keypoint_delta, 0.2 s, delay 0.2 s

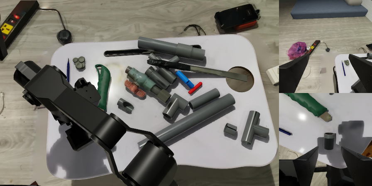R -170 769 204, 3 100 -1, 52 -3 -85, 49. L -348 539 333, 0 61 79, 100 -1 1, 86. Camera 840, 0 94 34, 100 0 0

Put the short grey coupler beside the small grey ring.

R501522501499501503500500493 L500500500500500500500500500
